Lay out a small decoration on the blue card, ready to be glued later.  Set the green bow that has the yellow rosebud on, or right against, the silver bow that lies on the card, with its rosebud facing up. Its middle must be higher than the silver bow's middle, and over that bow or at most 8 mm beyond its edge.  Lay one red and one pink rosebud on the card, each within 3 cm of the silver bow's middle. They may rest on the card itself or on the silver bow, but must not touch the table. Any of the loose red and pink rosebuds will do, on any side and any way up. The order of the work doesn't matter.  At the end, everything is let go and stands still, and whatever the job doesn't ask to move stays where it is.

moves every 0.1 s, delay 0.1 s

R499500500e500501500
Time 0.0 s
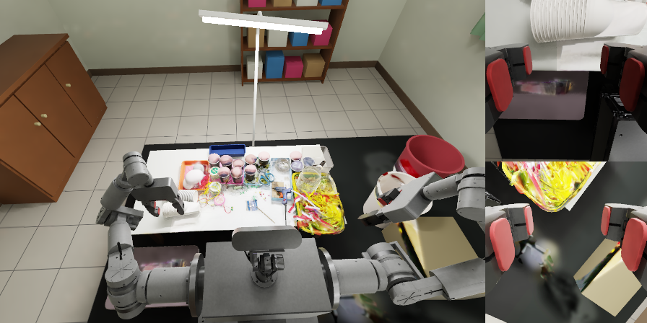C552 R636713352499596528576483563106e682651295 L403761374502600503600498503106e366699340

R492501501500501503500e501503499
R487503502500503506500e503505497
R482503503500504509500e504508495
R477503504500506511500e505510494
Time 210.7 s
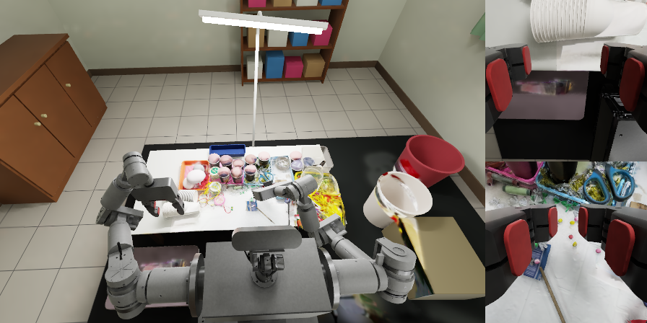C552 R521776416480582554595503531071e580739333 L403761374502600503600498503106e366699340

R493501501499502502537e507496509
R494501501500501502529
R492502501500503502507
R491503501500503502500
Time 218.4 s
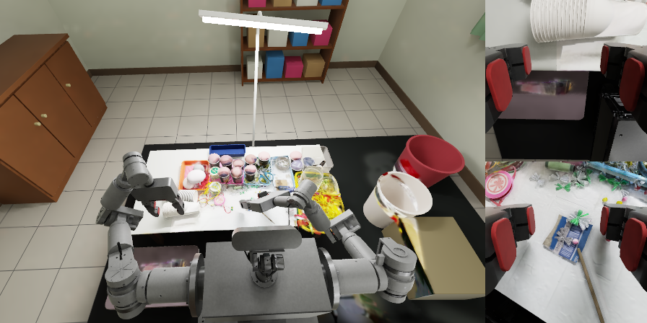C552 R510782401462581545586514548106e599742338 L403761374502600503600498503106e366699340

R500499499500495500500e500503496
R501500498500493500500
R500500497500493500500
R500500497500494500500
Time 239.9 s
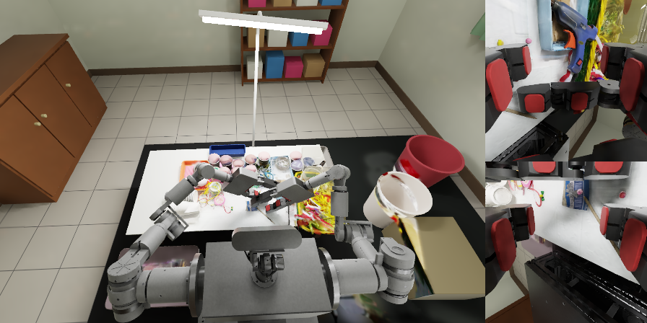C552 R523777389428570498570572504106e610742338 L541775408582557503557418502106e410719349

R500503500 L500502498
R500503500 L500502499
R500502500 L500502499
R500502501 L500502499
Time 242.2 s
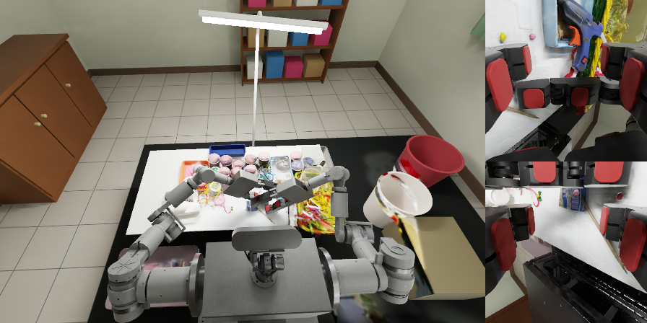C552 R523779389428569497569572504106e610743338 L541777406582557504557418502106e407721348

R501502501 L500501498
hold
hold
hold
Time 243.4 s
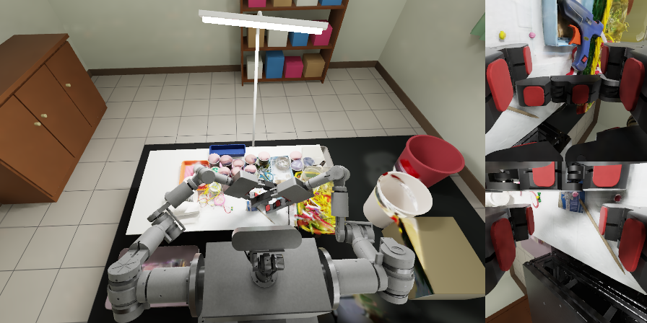C552 R523779390428569498569572504105e611743338 L541777405582557504557418502106e407721348

R501499501
hold
hold
hold
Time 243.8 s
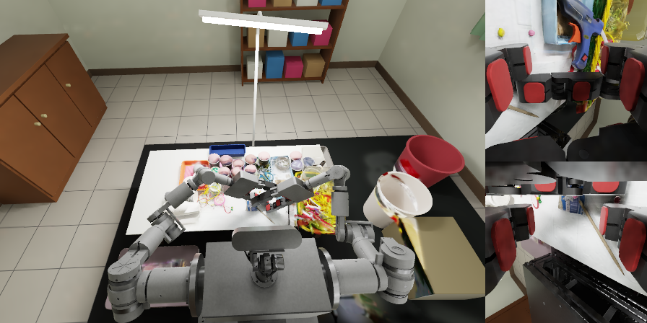C552 R523779391428569498569572504106e611742338 L541777405582557504557418502106e407721348

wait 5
R500500500499499500500 L500499499500500499500
R499500501 L500499498
L500500498
R500501501 L500500498
L500500498
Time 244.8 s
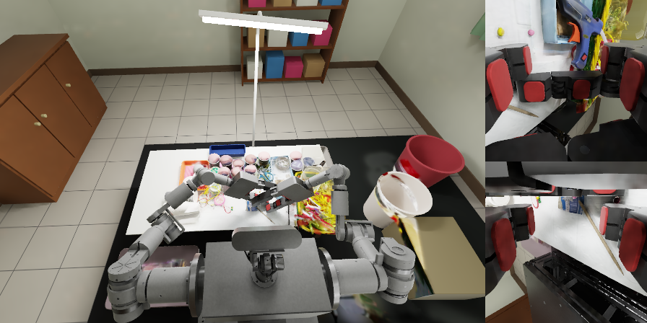C552 R523779391428569497569572504106e611742339 L541777404582557504557418501106e406722348

L500499498
R499500501 L500499498
hold
hold
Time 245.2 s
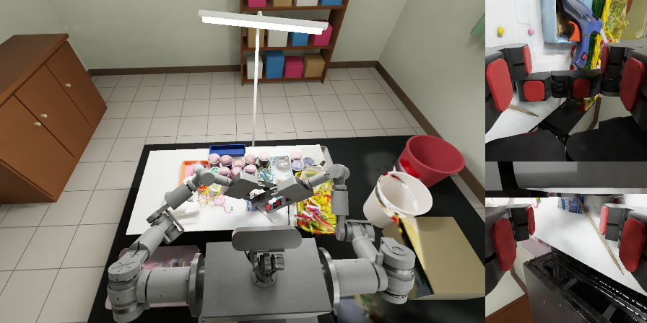C552 R523779391428569496569572503106e611742339 L541777404582557505557418501106e406722347

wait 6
R500499501
R500498502500501501500 L499500500499501500500
R500498502
R500498501 L500499499
R500497500 L500498500
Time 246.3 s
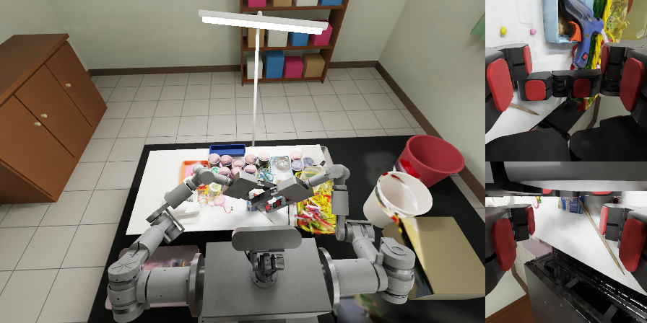C552 R523779391428569496569572503106e611742339 L541777404582557504557418502106e406722348

R500497500
R500497500 L500499500
hold
hold
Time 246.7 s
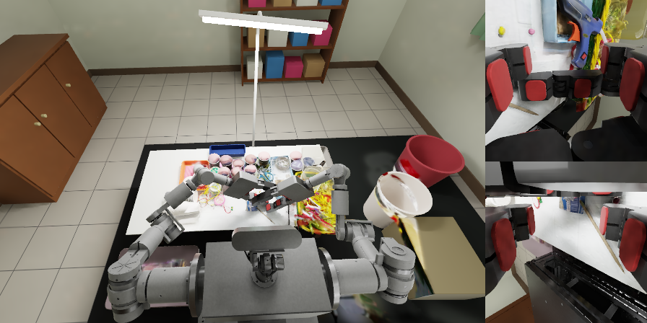C552 R523778391428569496569572503106e611741339 L541777404582557504557418502106e406722348

hold
hold
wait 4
R499500500501500499500 L500498500
R499499500 L501496500501499501500
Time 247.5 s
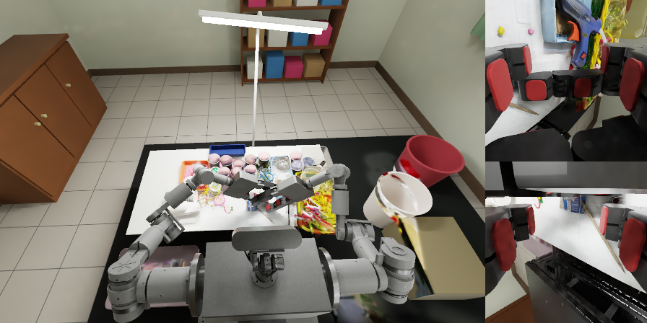C552 R523778391428569497569572503106e611741340 L541776404582557504557418501106e406721348

R499497500 L501496500
R500497500 L500497500
R499496499 L499497499
R498496499 L499496499
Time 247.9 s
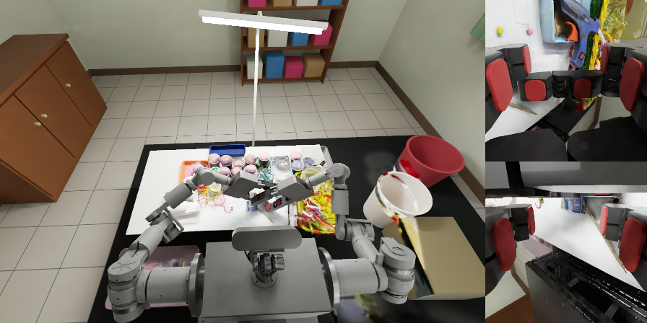C552 R523777391428569497569572503106e610741340 L541775404582558505558418501106e405721348

R498496499 L499496499
R497496499 L498496499
R497497498 L497497499
R497498498 L497498499e501505497
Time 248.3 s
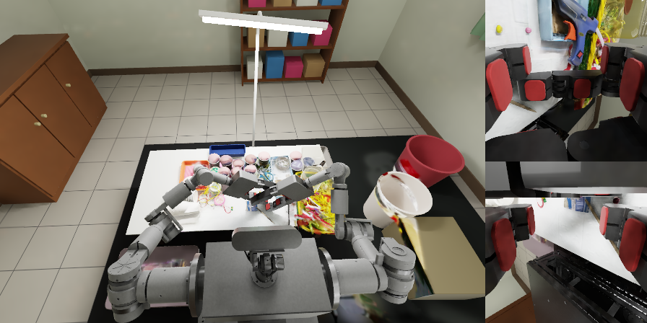C552 R522775390428569497569572503106e610741340 L540773403582558505558418501106e404721348

R497498499 L497498499e501505497
R498498499 L498499499
R498499499 L498499499
R497499499 L498500499
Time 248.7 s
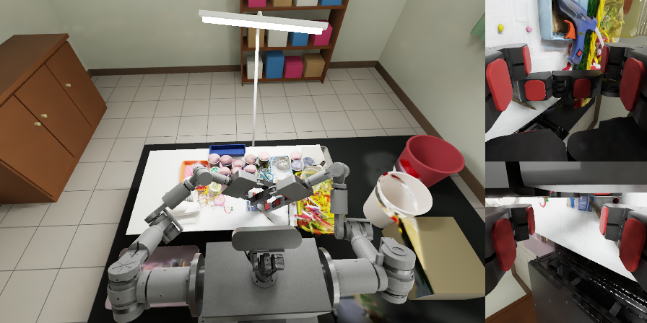C552 R521775390428569497569572503106e609740340 L539772403582558505558418501106e404722347

R497500499 L498500499
R498500499 L498499499
R498499499 L498500499
R498499499 L498500500
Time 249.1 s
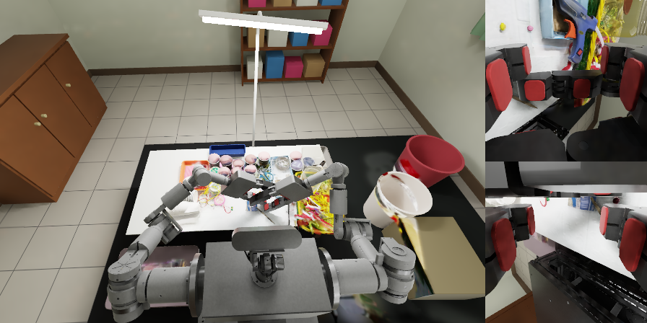C552 R520774389428569497569572503106e609741340 L538772402582558505558418501106e403722347

R498500499
R498500500 L498500499
R497500500 L498500499
R497500500 L498499500
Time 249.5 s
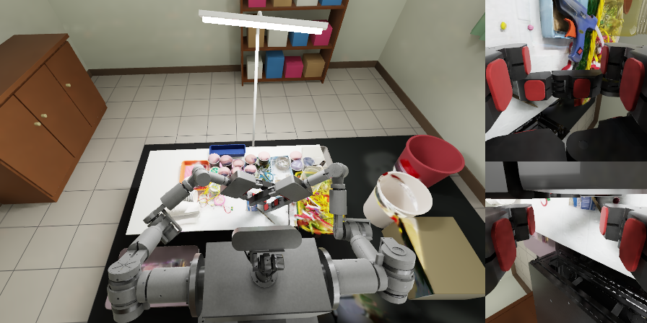C552 R520774389428569497569572503106e608741340 L537772402582558505558418501106e402722347

L498500500
R499500499 L498500499
R498500499 L498500499
hold
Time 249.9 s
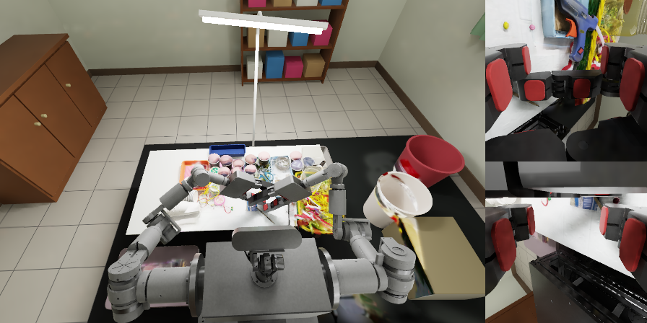C552 R519774389428569497569572503106e608741340 L537772402582558505558418501106e401722347

hold
hold
hold
hold
hold
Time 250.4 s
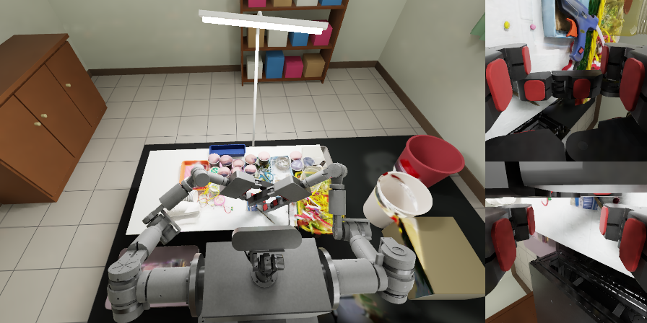C552 R519774389428570497569572503106e607741340 L536772402582558505558418501106e401723347

hold
R498499500 L498500500
R497499499 L497500500
R495499500 L495500500
R493500500 L494500500
R492500499 L492500499
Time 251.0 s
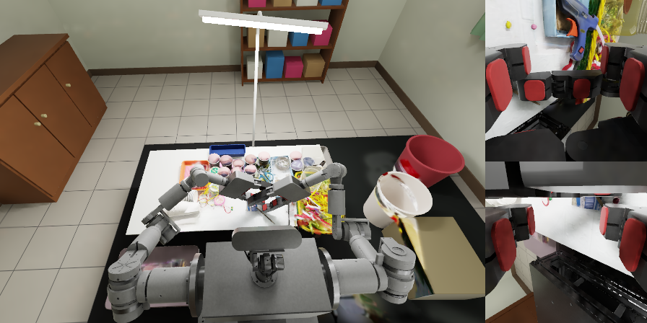C552 R517774388428570497570572503106e606741340 L535772402582557505557418501106e400723346

R491500499 L491501499
R491500500 L490501499
R490500500 L490500499
R494500500 L494500499
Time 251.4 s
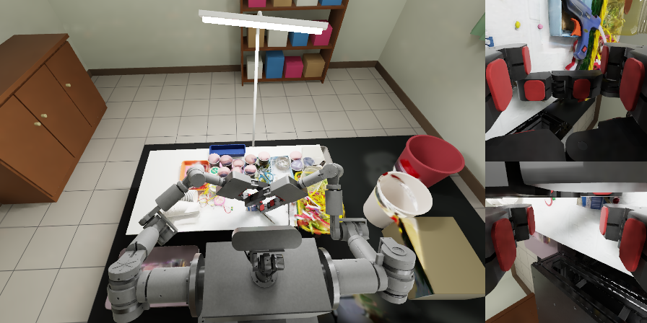C552 R513774388428570497570572503106e604741340 L531772401582557505557418501106e397723345

R494500500 L494500499
R493499500 L492500500
R493499500 L493500500
R494500500 L494501500
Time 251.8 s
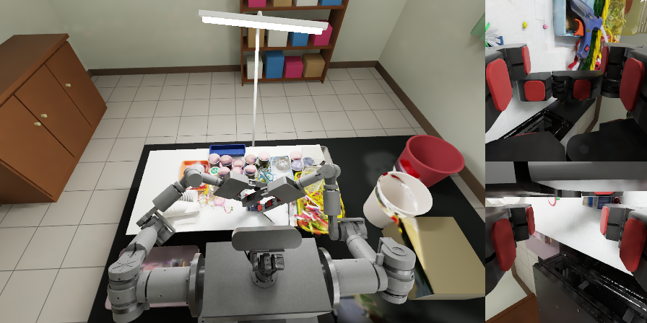C552 R510774388428570497569572504106e603740339 L528772401582558505558418501106e395724345

R494500500 L494501500
R495500500 L495500499
R495500500 L496500499
R496500500 L496500500
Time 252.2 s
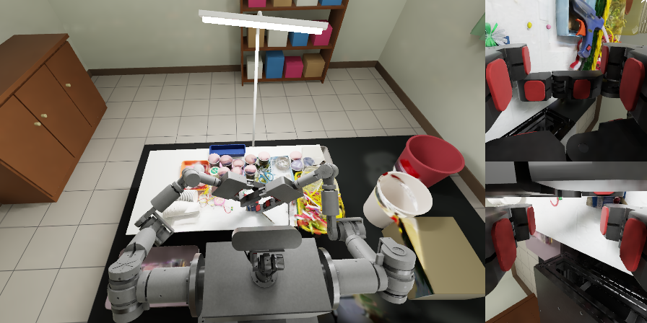C552 R508774387428570497570572503106e601740339 L526772401582557505558418501106e393724344

R496500500 L496500500
R496500501 L496500500
R497500501 L497500500
R497500500 L497500500
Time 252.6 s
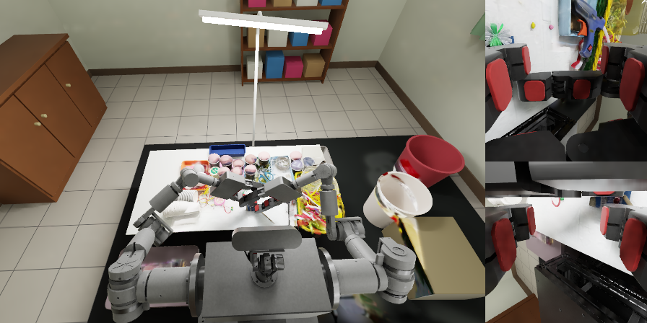C552 R506774387428570497569572503106e600740339 L524772401582558505558418502106e392724344

R497500500 L498500500
R498500500 L498500499
R498500500 L498500499
R498500500 L498500500
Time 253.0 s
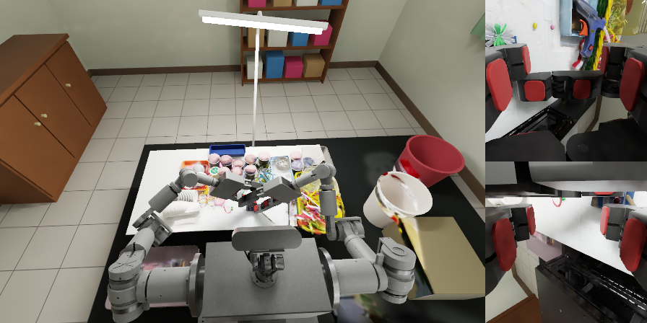C552 R505774387428570497569572503106e600740339 L523772401582558505558418501106e391724343

R498499500 L497500500
R497499500 L497500500
R497500500 L498500500
hold
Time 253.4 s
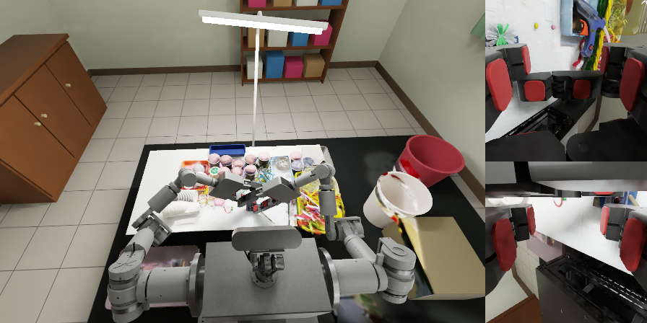C552 R504774387428570497570572503106e599740339 L522772401582557505557418501106e391724343

R499500501 L499500500
R498500500e493499499 L498500500
R498500500e493499499 L498500499
L498500499
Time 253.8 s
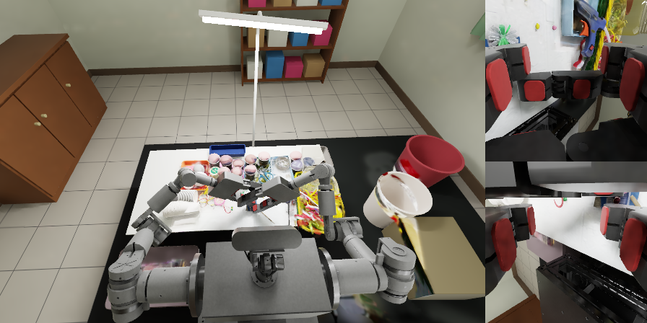C552 R504774387428570497570572503106e598740339 L522772400582558505558418501106e390724343

R499500500
L499500500
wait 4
R499501500 L499501500499500499500
L499502499
R500502499 L500502499
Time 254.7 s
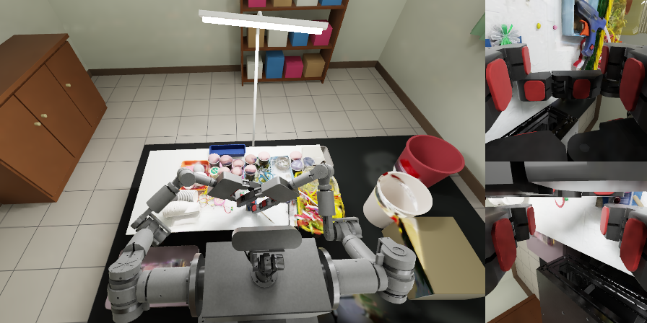C552 R503774387428570497569572503106e597740339 L521772400582557504557418502106e390724343

R500502499 L500502500
R500502500
L500501500
hold
L500501500
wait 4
R500501499 L500501501
R500501498 L500501501501501501500
R500501497 L501500501
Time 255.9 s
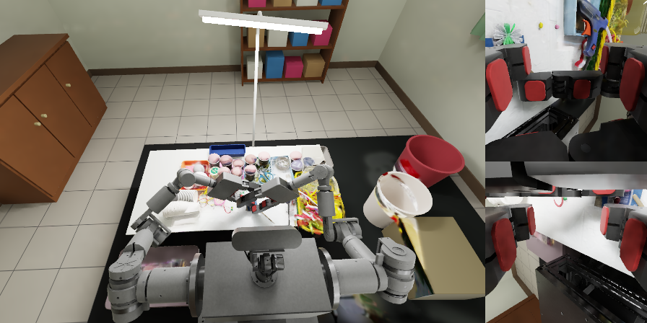C552 R503775387428570497569572503106e597741338 L521773400582557504557418501106e390725342

R500501497 L501499502
R500500496 L500500503
R500500496 L500501502
R500500495
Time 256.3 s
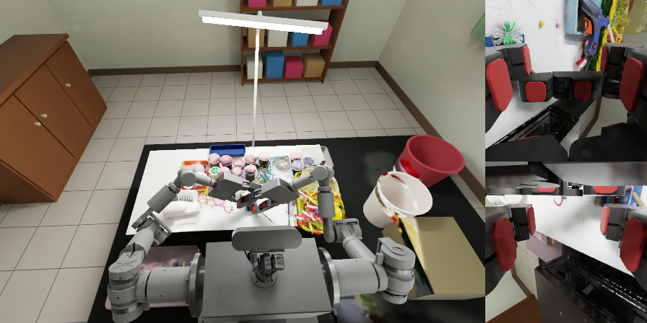C552 R503775386428570498569572504106e597741337 L521774400582557503557418502106e390724343

R500500494 L500500501
R500498493 L500498502
R500496493 L500496502
R501493492 L498491503
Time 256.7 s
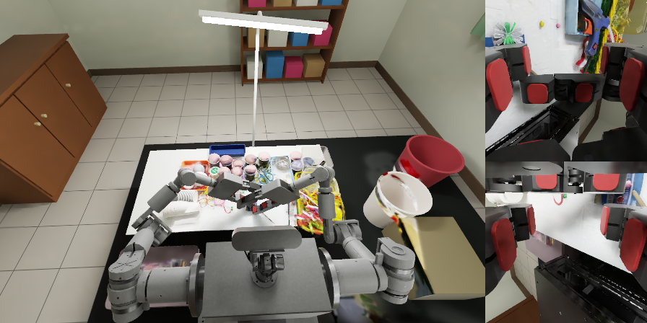C552 R504774385428570499570572504106e597742337 L521773400582558503558418502106e390724343

R503489492 L497489503
R504487492 L496487503
R505487493 L494486504
R503493496 L496492503
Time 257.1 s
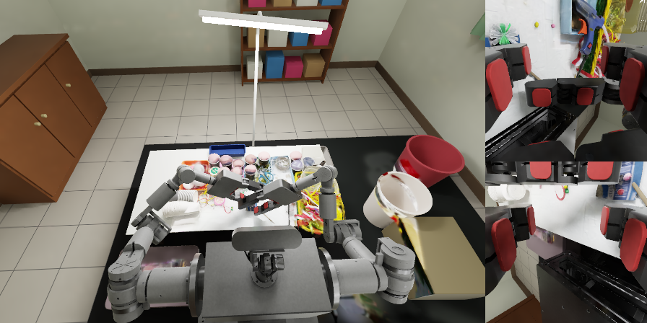C552 R506770382429570499570571504106e597741337 L520768401582558503558418502106e390722344

R501498498 L499498502
hold
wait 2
R506499498 L495499501
R511497498 L491498501
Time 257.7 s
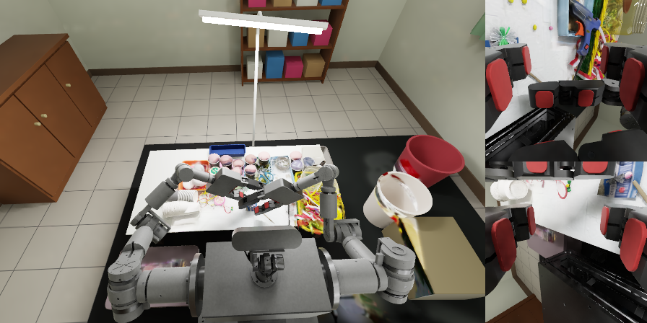C552 R506768382428570498570572504106e598741338 L519767401582557503557418502106e389720345

R513496499 L489498502
R514496499 L488499503
R508498499 L493499501
R508497499 L493498501
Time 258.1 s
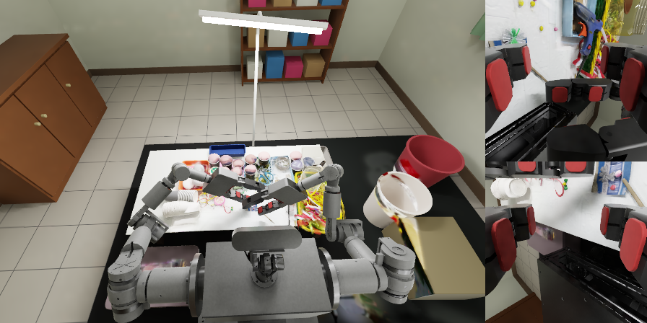C552 R512767382428570498570572503106e600741339 L515767402582558503558418502106e387720344

R512496499 L490498501
R513495499 L489498502
R513495499 L489498502
R512496499 L490498501
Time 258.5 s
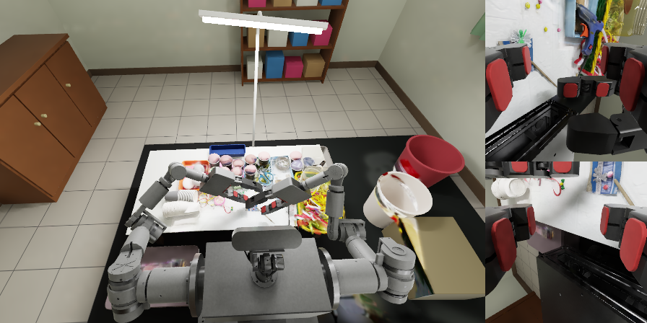C552 R517765381428570498570572504106e603740340 L510766402582558503558418502106e384719343

R512496500 L490498501
R513495500e514496505 L489497501
R513495500e516496506 L488497501
R513495500 L488498501
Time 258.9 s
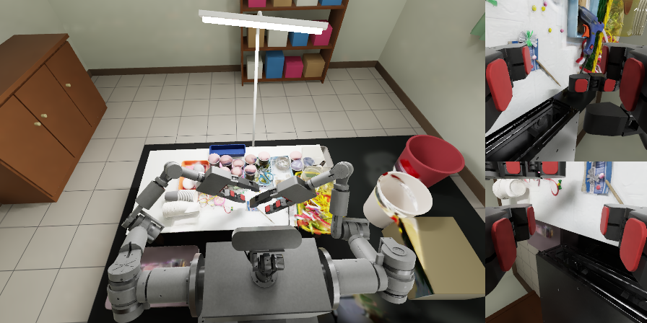C552 R522763382428570498570572504106e607739341 L506765402582558503558418502106e382719342

R513495500 L489498501
R513495500 L490498501
R513495501 L489499500500500501500
R513495501 L489499500500500502500
